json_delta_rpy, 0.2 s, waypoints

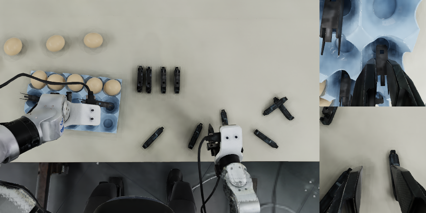R 243 -199 35, 81 8 -58, 11 -99 0, 33. L 260 183 34, 2 4 -100, -100 2 -2, 13. Camera 152 -2 864, 17 -6 -98, 0 -100 6

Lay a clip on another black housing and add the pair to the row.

{"right": {"position": {"x": -9.2, "y": -22.0, "z": 3.9}, "rotation": {"roll": 0.0, "pitch": -0.3, "yaw": 0.5}}, "left": {"position": {"x": 0.0, "y": 0.2, "z": 0.1}, "rotation": {"roll": -0.1, "pitch": 0.0, "yaw": 0.1}, "grip": 0.00}}
